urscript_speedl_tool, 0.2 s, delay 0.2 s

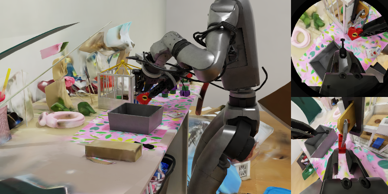R 16 306 1242, -71 47 -52, -31 45 84, 16. L -10 264 1147, -32 80 52, 90 8 43, 17. Camera 368, 0 24 97, 100 0 0

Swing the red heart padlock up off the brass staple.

speedl(in_tool([0.000, 0.000, 0.000, 0.00, 0.00, 0.00]), a=5) # right
rq_move(255) # right
speedl(in_tool([-0.135, -0.196, -0.006, 0.72, 0.55, -0.69]), a=5) # left
rq_move(255) # left
